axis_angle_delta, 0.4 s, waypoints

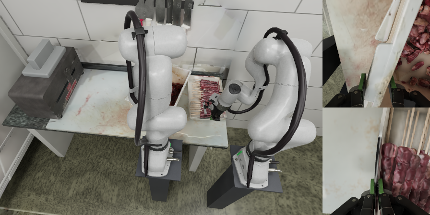R 320 -85 51, 5 15 -99, 98 20 8, 9. L 272 339 152, -3 -4 -100, 100 -1 -3, 42. Camera -441 196 1189, 58 6 -81, 11 -99 1

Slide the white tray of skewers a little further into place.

right position: 0.7 1.0 -0.4; rotation: 0.00 0.00 -1.00 2.8; gripper: 0.0
left position: -0.3 -2.3 -0.3; rotation: -0.10 0.13 0.99 4.5; gripper: 0.0
